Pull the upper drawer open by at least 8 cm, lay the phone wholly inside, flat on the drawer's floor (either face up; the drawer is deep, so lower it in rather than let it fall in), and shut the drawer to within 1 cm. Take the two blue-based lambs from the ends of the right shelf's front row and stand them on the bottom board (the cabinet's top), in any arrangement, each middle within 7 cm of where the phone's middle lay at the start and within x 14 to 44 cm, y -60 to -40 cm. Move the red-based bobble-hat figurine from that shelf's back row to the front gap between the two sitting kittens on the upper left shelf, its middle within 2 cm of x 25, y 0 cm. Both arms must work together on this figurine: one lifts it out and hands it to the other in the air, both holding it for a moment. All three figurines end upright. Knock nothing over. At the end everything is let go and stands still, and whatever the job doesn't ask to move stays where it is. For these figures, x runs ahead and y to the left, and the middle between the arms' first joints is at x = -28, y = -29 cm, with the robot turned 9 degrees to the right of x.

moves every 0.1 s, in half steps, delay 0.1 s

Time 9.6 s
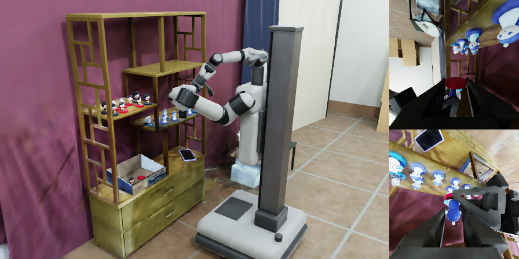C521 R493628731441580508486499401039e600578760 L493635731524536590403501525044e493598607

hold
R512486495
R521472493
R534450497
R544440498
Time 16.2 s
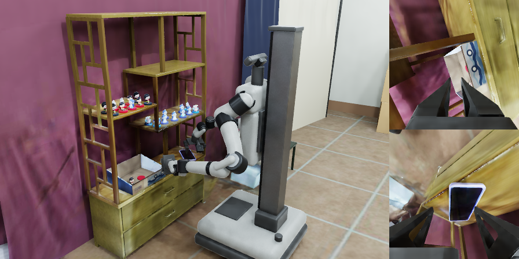C521 R500731761486596522405493468088e596668741 L458714677448541575511590458022e548668592

R488490499 L550604537495464482500
R488490499 L547606534494466484500
R488490499 L545608533497468482500
R492492498 L536596527500472485500
R496496499 L525578528501476490500
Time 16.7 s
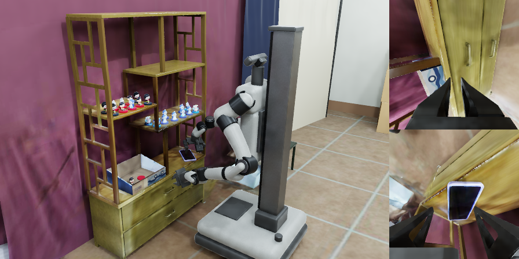C521 R499730761485596522405493468088e595668741 L472743685438555555539583461022e561677607

L512548524501484496500
L507528521502490499500
L497508510
L496500505
L496496505
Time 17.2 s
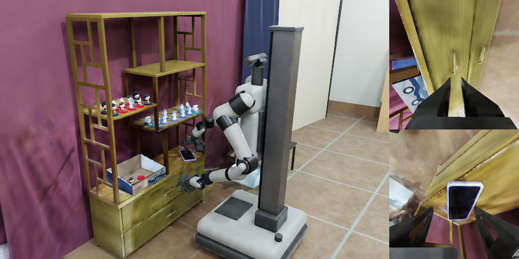C521 R499730760485596522405493468088e595668741 L476754688435558548547581466022e563680616

L496496505
L496496505
L496496505
L497496503
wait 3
R490502506504502499500 L491508510
R480504511507506498500 L480518519
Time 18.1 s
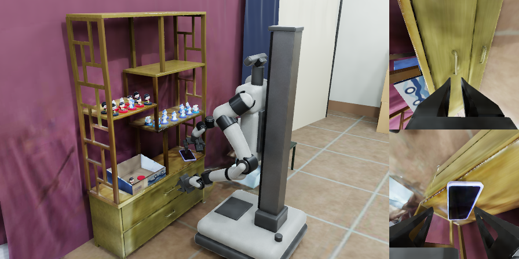C521 R498730761485596523405493468088e594668741 L475754689434558548546582466022e562681618

R467508516509508496500 L472524527
R463510523512510493500 L464522532
R470512517508508494500 L469518529
R479512509505506497500 L477512525
R492514508 L482512520
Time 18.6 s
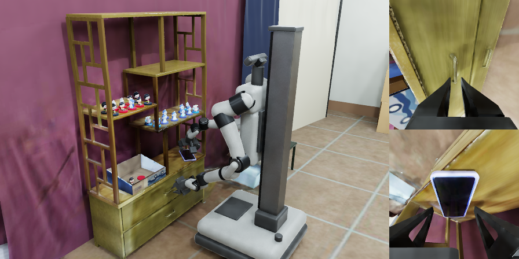C521 R491732765490594532403499474088e585667739 L468760694433558547546582466022e555682625

R497516503498500499500 L486514515
R496512505496500499500 L486510513
R496510507 L486506513
R493510509 L492502508
R496512507496500501500 L495500503
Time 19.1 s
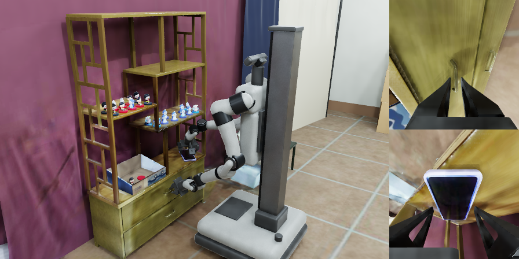C521 R491736767492594532403500476088e582666738 L466763698434557548546582466022e550683630

R498512508 L496502499501500498492
R496510507 L498502499501500498492
R495508503 L499500498500500500481
R498506501 L499502498500500500485
L496498499500500500493
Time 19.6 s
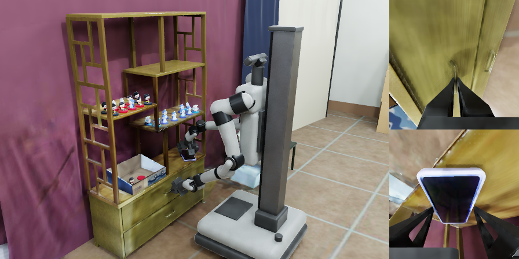C521 R490738768492595531403500476088e580666738 L466764698434558548547582466007e549683630

L496498499500500500493
R499502504498500501475 L511498489500500500493
R499500502498500501475 L524496480
R500500500499500502484 L545492467
R500500500500500500484 L560494456
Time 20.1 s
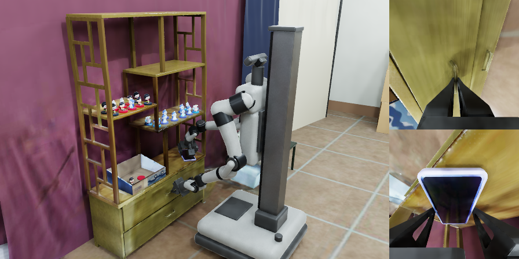C521 R490738768492595530403499476080e580666738 L469764695435559548547581465007e553683628

R504492495498502499484 L569496453
R506482493498504501490 L570496451
R514474481499516502490 L570496451
R525478472499526502490 L569496453
R536488452493534504490 L567496452
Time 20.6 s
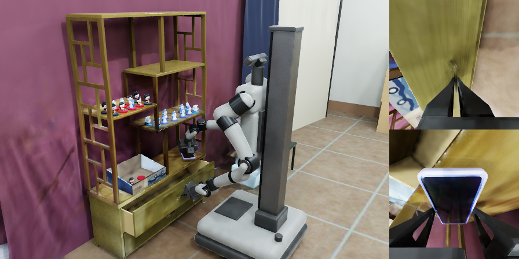C521 R490734766492595530402497483080e583668736 L485764684435559548547581465007e566680617

R546498440491540504490 L567496452
R553504438489542503490 L552492463e519478455
R551506435488540505490 L539492471e505482460
R549504437488540507490 L519496483
R547502436485538508490e541522449 L507496496
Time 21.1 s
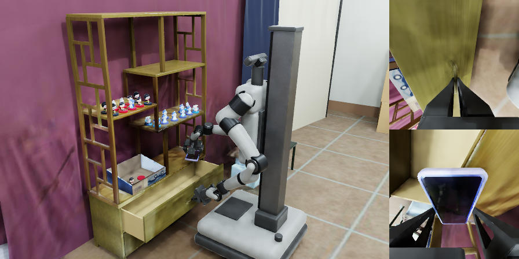C521 R501733753495597525402491519080e593676725 L498764674435559549547581465007e572676607

R546504440484538506490e538518452 L502496501
R548508447484536504490 L500496500
R544512454485534502490 L498496499e481496486
R536514452481532501490 L498496499e478496483
R525512461484524498490 L496496501
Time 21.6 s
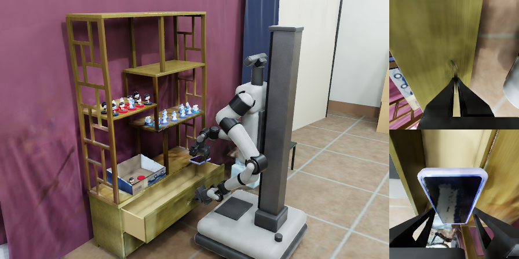C521 R511735741496599514414490550080e601681713 L499764673435558548547581466007e572675606

R515506475488516499490 L495498503
R506500487494508498490 L495498503
R502496494 L495498503
R501496496 L497498503
R503498497 L495498503
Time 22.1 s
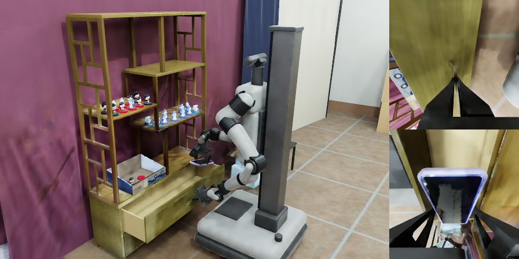C521 R513736736498600508419494558080e602682708 L499764673435558548547581466007e571675605

R503498497 L496498501
R503498497 L498498501
hold
L498498501
hold
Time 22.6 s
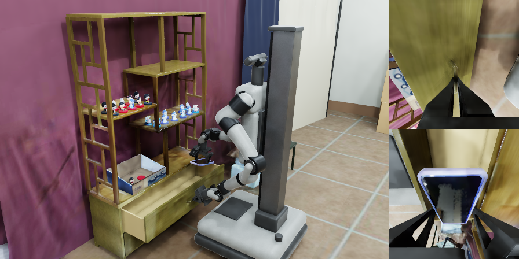C521 R514736736499600508419494559080e601682708 L499764673435558548547581466007e570675605

hold
R499518498
R498536499496500499490
R500568500495500496490
R501586504493500496490 Le484498491
R498588501 Le482498489
R492580506500500500490
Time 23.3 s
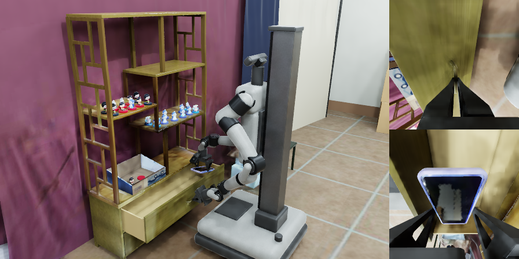C521 R515750735502600503420500559080e599682707 L499764673435558548547581466007e569675604

R488574507
R486570504
R490554506499500502506
R490540506 Le482496491
R487530509 Le478496488
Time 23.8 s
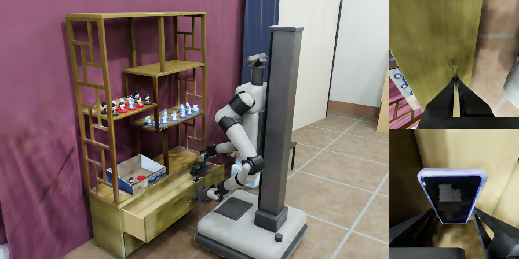C521 R515769735504600502420502560080e592681706 L499764673435558548547581466007e568675604

R487526509 L496498499
R492526508
R492526506
R495528505
R498528508
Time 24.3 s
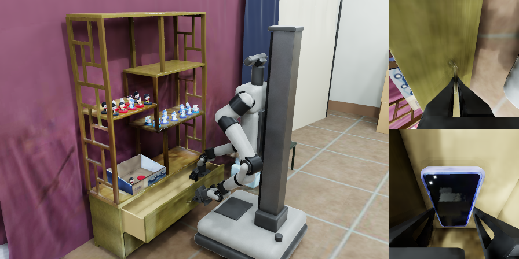C521 R514775735503600503420501559080e587681707 L499764673435558548547581466007e566675603

R498516508501500502514
R499504510501500502510 Le485498494
R498500508501500502508 Le483498493
R498500506
R498486506
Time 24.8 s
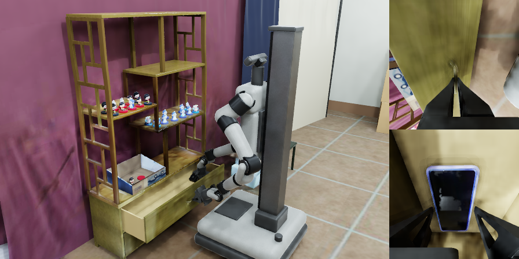C521 R514778735503600503420501559088e585680707 L499764673435558549547581466007e563674602

R500474506
R504460499498500499471
R517456492497500497471
R519448493499500496476
R516444496499500496493
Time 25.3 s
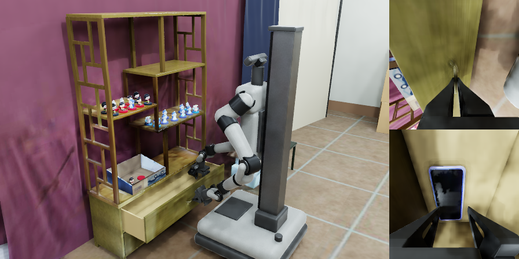C521 R512767737500600503420498559057e590681707 L499764673435558549547581466007e563674602

R513430497
R515416500
R518428497493492502500 Le488498497
R524448494488484507500 Le487498496
R540458492478476511500
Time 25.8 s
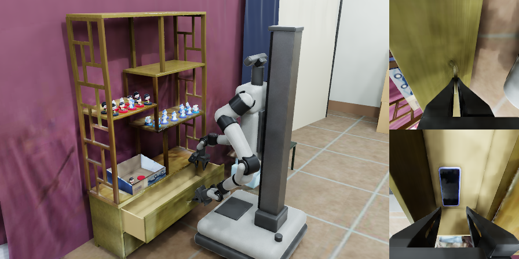C521 R512746736497600500418497557053e600681709 L499764673435558548547581466007e562674602

R544456490473470513500e578488549
R542444491468466518500e576480563 L487500511
R541436493463464521500 L473500522
R530426498461472522500 L445500543
R521426485455478521500e536472556 L424500556
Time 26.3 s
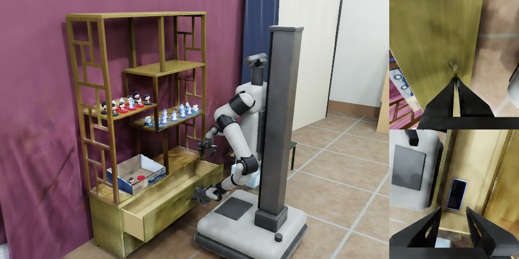C521 R519730734482593469406494535053e615678720 L496764676434558549547582466007e560675603

R505420474454488516500e522474554 L412500563
R494412486459498512500 L412500563
R472394480465512501500 L414500563
R462388466470522489500e477490531 L414500561e456516569
R454382458486524482500e466472563 L430500549e465510559
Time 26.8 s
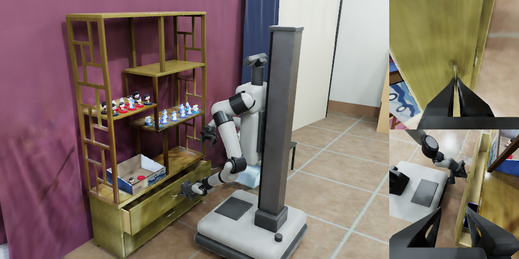C521 R518708727474573437407499537053e616674729 L477764690434557549546582466007e549679616

R458392472504524470500 L446500537
R466398488522520467500 L463500527
R475402501534516466500e410368645 L469500522
R484406529549512472500 L479500515
R484408551560510479500 L485500510
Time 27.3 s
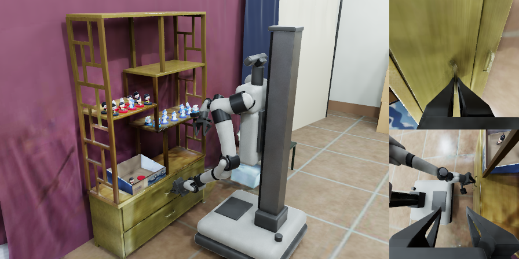C521 R510682718485584448418519554053e601655751 L467764697434557549546582466007e543681625

R489420568561504482500 L490500506499500498521
R496424574561498482500e435296540 L491500504499500498521
R496426588560492486500 L493500502499500498516
R494428598559486489500 L503510497
R499428610554480486500 L511502491
